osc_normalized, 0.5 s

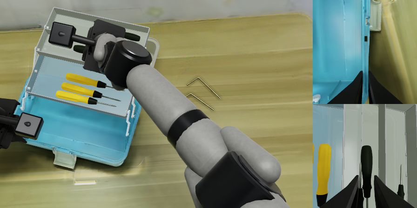R 626 131 134, 43 39 -81, 90 -27 34, 20. L 451 291 71, -11 -32 -94, -96 29 1, 7. Camera 183 11 879, 38 -2 -92, -4 -100 0

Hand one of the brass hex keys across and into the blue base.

[-0.046, -0.083, 0.186, 0.003, 0.044, -0.015, 0.53, 0.000, 0.000, 0.000, 0.000, 0.000, 0.000, 1.00]
